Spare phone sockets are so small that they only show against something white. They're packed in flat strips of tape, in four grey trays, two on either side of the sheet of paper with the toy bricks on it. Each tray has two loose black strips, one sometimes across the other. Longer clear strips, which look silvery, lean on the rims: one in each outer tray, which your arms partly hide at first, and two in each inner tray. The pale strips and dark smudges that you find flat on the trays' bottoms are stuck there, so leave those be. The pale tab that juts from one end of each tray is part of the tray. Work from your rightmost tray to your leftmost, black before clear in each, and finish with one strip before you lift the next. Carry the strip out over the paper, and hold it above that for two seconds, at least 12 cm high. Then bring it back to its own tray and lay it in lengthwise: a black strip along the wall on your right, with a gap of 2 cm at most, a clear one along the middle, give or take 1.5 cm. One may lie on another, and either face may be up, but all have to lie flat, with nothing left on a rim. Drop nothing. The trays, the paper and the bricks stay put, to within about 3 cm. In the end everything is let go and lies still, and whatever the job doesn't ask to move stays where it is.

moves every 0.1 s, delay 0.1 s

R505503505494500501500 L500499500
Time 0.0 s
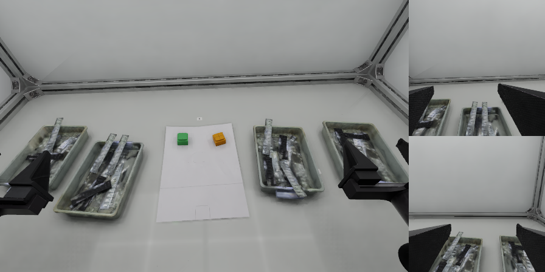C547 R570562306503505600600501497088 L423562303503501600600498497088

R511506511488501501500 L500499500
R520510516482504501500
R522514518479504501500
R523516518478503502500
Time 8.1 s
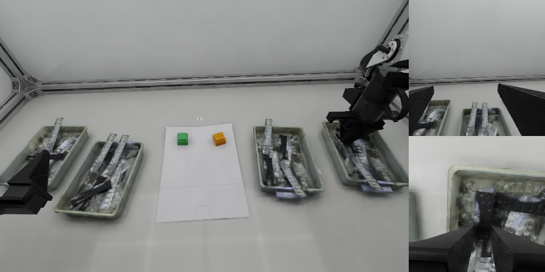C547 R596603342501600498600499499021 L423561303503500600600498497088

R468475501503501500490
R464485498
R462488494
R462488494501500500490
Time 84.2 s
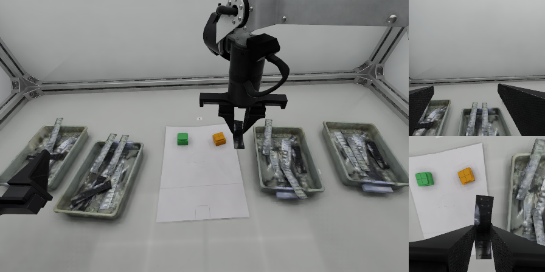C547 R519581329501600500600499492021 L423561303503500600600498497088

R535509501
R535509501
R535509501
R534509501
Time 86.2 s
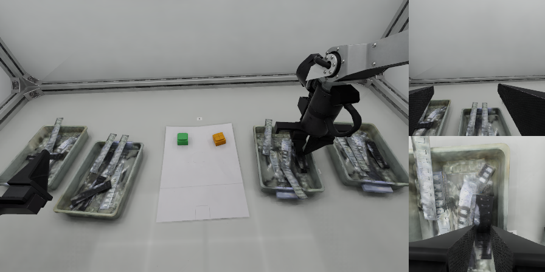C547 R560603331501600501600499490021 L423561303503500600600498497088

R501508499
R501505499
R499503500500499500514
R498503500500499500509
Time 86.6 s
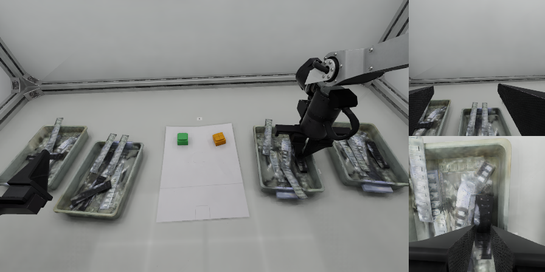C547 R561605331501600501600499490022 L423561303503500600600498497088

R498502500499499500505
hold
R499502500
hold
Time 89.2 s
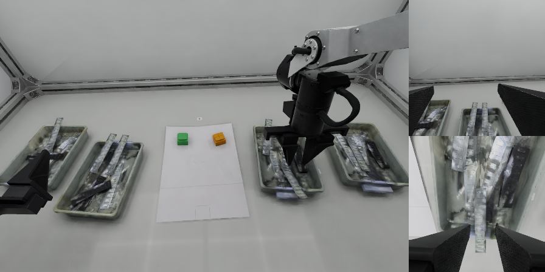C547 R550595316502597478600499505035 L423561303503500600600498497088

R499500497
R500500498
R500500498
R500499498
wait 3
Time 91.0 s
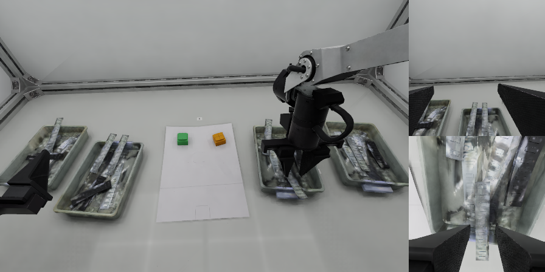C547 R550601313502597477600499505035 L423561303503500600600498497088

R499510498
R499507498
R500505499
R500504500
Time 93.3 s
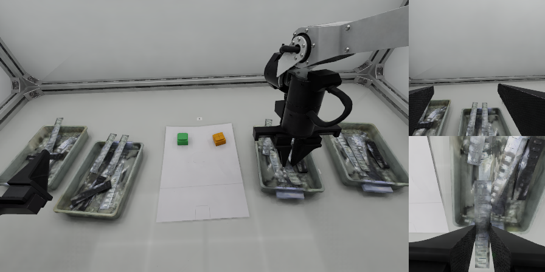C547 R543591315502598479600498502019 L423561303503500600600498497088

R466483511505501500490
R466484511505501500490
R466484512505501500490
R466484511505501500490
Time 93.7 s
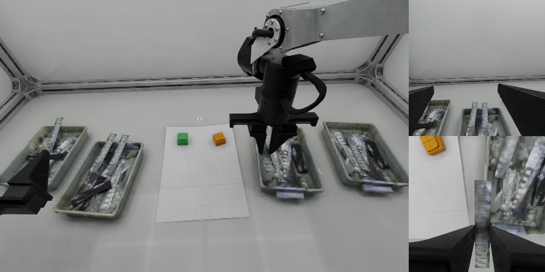C547 R530586319501599486600498498019 L423561303503500600600498497088

R466484511505501500490
R467484511505501500490
R467484512505501500490
R470485511505501500490
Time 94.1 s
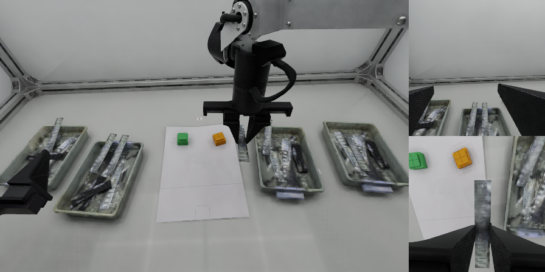C547 R518581323501600492600499495019 L423561303503500600600498497088

R474487509504501500490
R479489507503500499490
R488492504
R491493503502500500490
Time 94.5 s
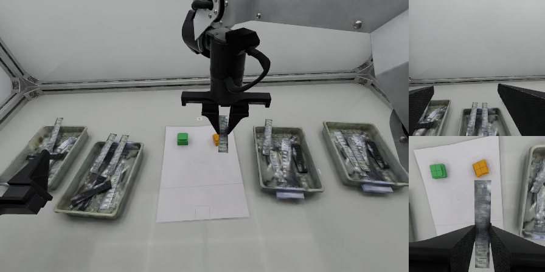C547 R508578327501600497600499493019 L423561303503500600600498497088

R492492503
R491491503502501500490
R492493502
R493493502502500499490
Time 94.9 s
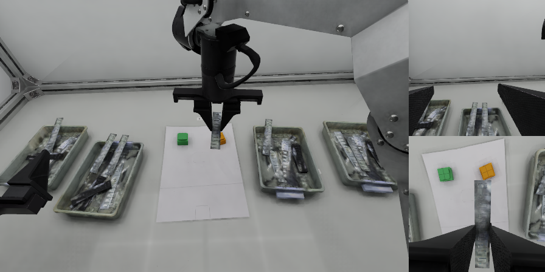C547 R505577328500600498600500492019 L423561303503500600600498497088

R494493502
R494493502502501500490
R495493501
R498494500
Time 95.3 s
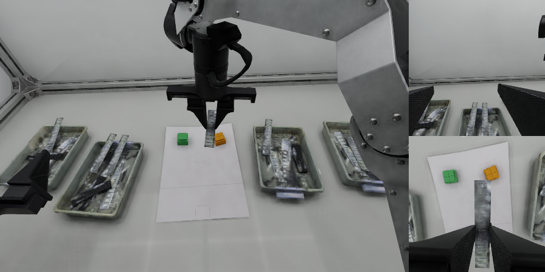C547 R502576329501600500600499491019 L423561303503500600600498497088

R500494500
R501495500
R501495500
R502495499
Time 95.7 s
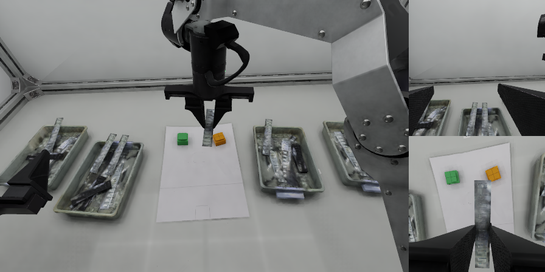C547 R501576329500600500600500491019 L423561303503500600600498497088

R502495499
R501495499
R500496500
R500497500
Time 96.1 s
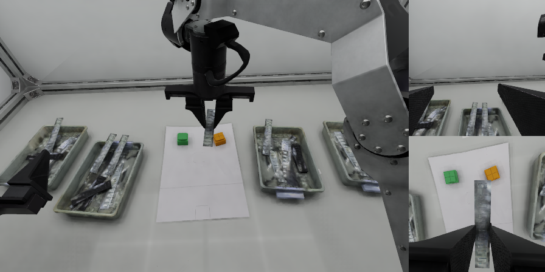C547 R501575329501600500600499491019 L423561303503500600600498497088

hold
hold
hold
hold
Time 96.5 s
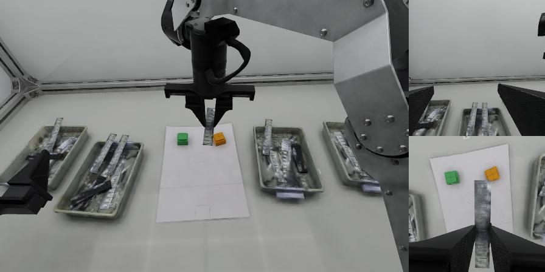C547 R501575329501600501600499491019 L423561303503500600600498497088

hold
hold
hold
hold
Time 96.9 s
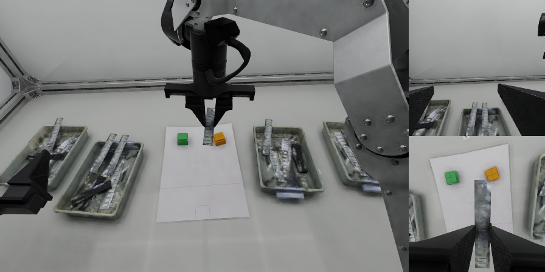C547 R501575329501600501600499491019 L423561303503500600600498497088

hold
hold
hold
hold
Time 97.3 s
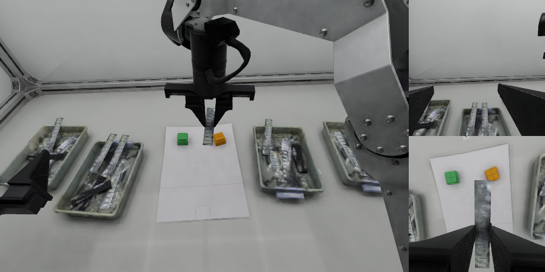C547 R501575329501600501600499491019 L423561303503500600600498497088

hold
hold
hold
hold
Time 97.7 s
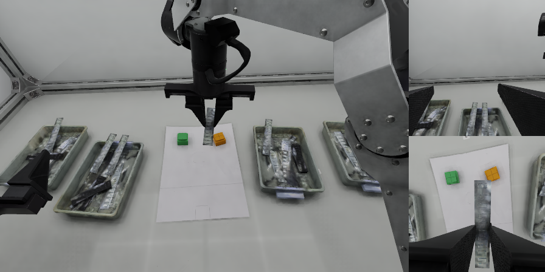C547 R501575329501600501600499491019 L423561303503500600600498497088

hold
hold
hold
hold
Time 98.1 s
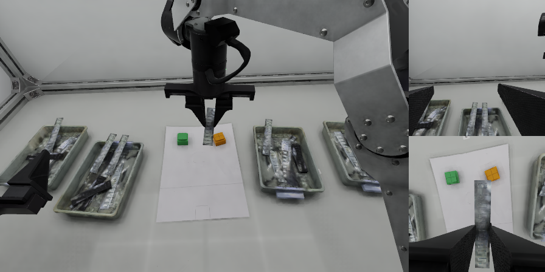C547 R501575329501600501600499491019 L423561303503500600600498497088

hold
R513505500
R527511500
R536513500
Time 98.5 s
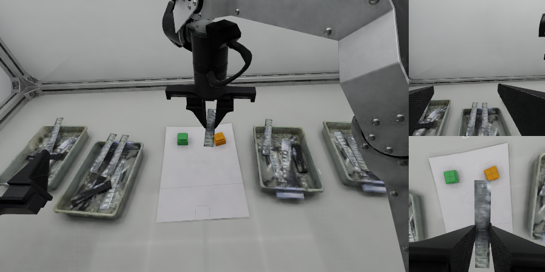C547 R503576329501600501600499492019 L423561303503500600600498497088

R539512501
R538511500
R538512500
R538512500
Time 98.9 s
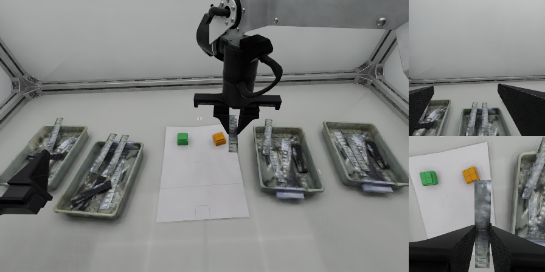C547 R516581329501600500600499492019 L423561303503500600600498497088

R538513500
R537513500
R537513500
R537513501
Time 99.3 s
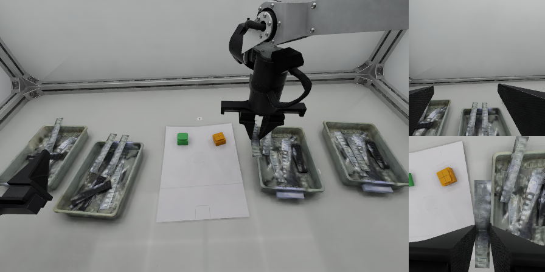C547 R530586329501600501600499492019 L423561303503500600600498497088

R537513500
R537515500
R537516500
R529520500
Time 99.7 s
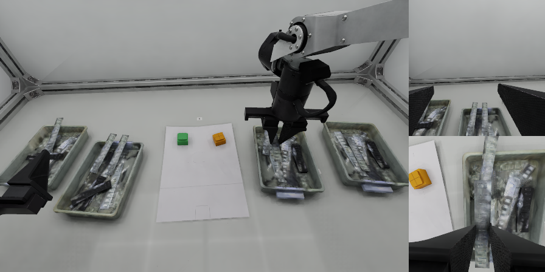C547 R543591330501600501600499492019 L423561303503500600600498497088

R520522499
R513521498
R507519498
R503518499
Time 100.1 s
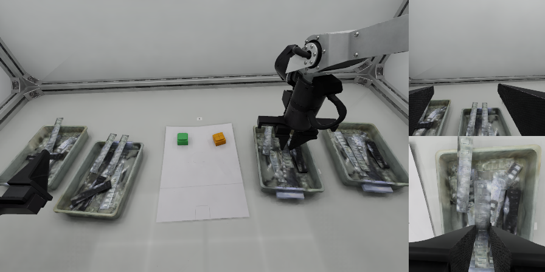C547 R549598330501600502600499491019 L423561303503500600600498497088

R502516499
R501514499
R501512499
R502511499
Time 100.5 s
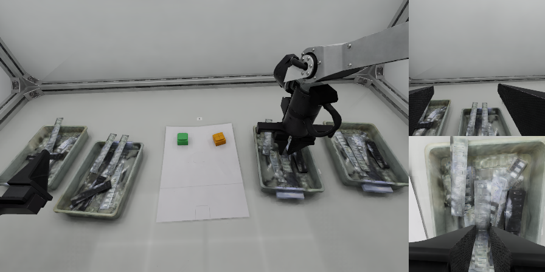C547 R550603330501600502600499491019 L423561303503500600600498497088

R502511498
R501509499
R501508499
R501506499
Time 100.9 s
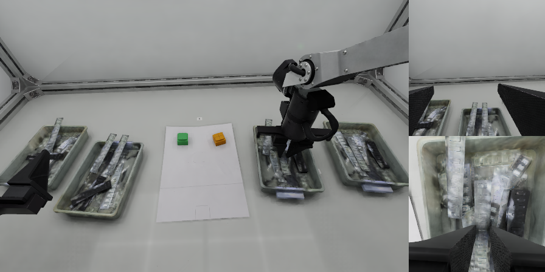C547 R550605330501600501600499491019 L423561303503500600600498497088

R501505498499499500514
R501503499499499500511
R501503499500499500507
R501503499
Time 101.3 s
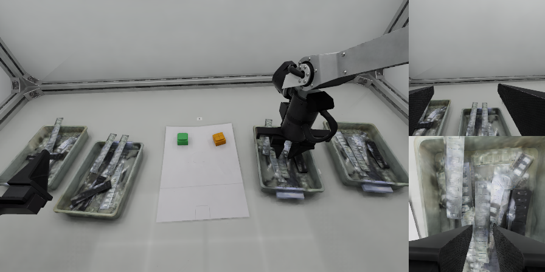C547 R550606330501600501600499491029 L423561303503500600600498497088

R501502499
hold
hold
hold
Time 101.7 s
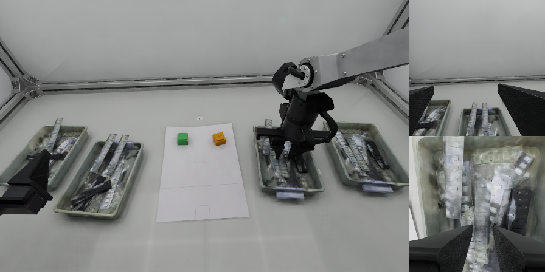C547 R550607330501600501600499491029 L423561303503500600600498497088

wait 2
R500490500
R500480500
R496468509505503499507
R492460520512507498507
R488471526513507499500
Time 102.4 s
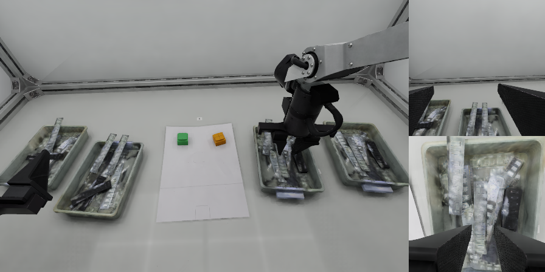C547 R550600331503600503599498488033 L423561303503500600600498497088

R485485524511504500500
R487496521508503499500
R491500512504502499500
R492500510503501500500
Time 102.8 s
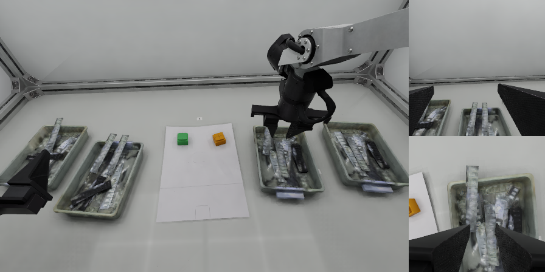C547 R546594339505599516598498482035 L423561303503500600600498497088

R493499511504502500500
R493499512504502499500
R493499510503502499500
R493499509503502500500
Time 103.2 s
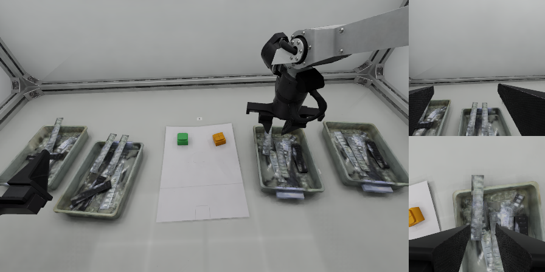C547 R545595342506598520598498480035 L423561303503500600600498497088

R494499508503501500500
R495499508503501500500
R495499508
R496499505
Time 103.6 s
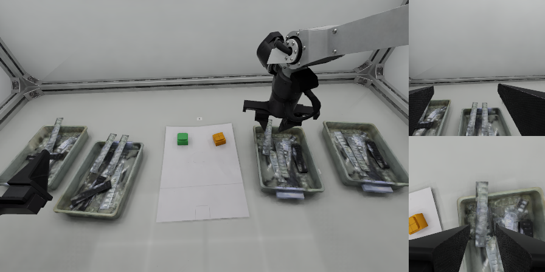C547 R543595345506597523598499478035 L423561303503500600600498497088

R497499503
R497499501
R498499501
R498499501
R498499501
hold
